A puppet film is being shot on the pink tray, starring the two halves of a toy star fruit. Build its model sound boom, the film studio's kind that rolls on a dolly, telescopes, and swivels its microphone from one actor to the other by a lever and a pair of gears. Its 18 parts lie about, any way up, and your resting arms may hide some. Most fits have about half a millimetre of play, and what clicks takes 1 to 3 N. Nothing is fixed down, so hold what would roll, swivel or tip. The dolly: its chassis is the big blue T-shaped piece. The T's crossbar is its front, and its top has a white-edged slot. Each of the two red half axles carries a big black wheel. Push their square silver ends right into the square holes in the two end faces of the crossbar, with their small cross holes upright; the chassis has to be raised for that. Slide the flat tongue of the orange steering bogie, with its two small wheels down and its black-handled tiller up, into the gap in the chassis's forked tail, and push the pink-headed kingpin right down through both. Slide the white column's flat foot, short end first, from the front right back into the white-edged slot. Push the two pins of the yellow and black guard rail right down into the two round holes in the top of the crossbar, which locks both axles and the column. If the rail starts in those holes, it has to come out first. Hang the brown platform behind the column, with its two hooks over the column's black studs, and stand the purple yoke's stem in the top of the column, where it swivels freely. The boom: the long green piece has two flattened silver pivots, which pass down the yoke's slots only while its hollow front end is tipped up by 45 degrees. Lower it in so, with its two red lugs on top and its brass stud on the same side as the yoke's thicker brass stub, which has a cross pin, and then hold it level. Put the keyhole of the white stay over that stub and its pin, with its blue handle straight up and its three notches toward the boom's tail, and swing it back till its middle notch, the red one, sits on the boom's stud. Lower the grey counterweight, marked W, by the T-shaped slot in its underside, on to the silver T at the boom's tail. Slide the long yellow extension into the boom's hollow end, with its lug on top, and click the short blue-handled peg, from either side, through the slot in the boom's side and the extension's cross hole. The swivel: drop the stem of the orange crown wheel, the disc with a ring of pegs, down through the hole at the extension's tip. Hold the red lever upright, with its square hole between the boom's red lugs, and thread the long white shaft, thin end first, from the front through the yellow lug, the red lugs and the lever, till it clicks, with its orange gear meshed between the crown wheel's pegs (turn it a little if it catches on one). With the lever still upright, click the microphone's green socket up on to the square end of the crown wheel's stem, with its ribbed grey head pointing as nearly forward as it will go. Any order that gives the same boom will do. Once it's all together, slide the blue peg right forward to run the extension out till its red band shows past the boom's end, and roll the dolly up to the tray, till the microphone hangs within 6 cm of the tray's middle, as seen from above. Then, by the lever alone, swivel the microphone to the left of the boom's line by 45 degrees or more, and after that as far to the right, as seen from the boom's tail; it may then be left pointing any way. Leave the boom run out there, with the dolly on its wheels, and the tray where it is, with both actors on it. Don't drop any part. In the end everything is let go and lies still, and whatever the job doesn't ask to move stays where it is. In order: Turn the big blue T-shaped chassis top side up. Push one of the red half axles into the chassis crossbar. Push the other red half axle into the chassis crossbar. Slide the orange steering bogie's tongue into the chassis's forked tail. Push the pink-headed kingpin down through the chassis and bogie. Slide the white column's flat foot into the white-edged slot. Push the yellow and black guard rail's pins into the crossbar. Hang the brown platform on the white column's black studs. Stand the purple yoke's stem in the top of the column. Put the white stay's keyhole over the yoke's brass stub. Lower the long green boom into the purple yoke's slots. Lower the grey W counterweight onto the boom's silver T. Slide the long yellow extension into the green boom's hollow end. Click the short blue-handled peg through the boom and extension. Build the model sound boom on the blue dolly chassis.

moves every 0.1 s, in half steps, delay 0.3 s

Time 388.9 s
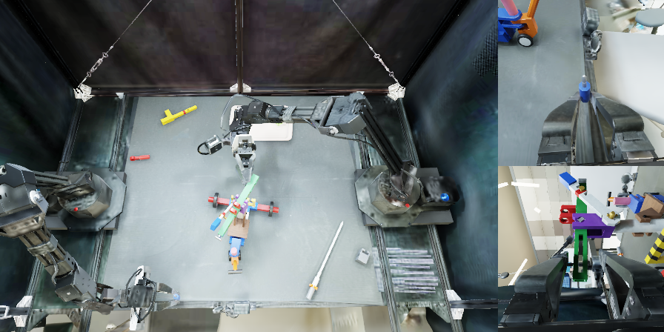C566 R498698327503501400500600501036 L451734257584554499501496400012

R524492530 L502498501483484523490
R528486521505504498500 L503498499485486520490
R532482512508504497500 L503496497487490514490
R535480504510504498500 L503496497488490512490
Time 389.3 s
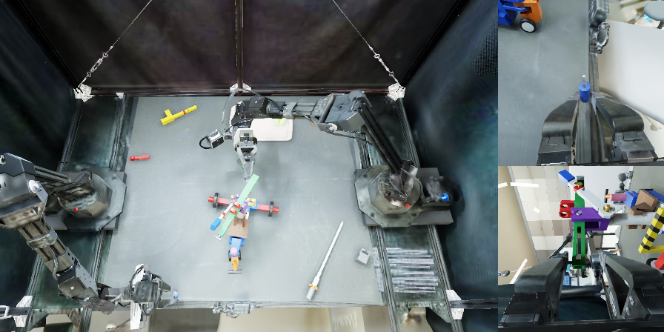C566 R499698331503501400500600501036 L450734258578562500507491401012

R535480504510504498500 L503496497490490513490
R535482504510504498500 L505496498490490513490
R533484505509504499500 L506496496489492510490
R530486502509504499500 L505496498490492509490
